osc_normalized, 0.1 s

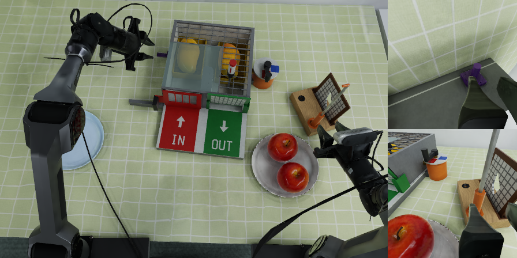R 323 -345 90, 89 21 -39, 23 -97 -2, 42. L 561 157 79, 33 -49 -80, 90 -9 43, 31. Camera -6 0 850, 38 2 -92, 4 -100 0

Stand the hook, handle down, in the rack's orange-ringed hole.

[-0.016, -0.004, 0.008, 0.000, 0.000, 0.000, 0.16, 0.000, 0.000, 0.000, 0.000, 0.000, 0.000, 0.36]
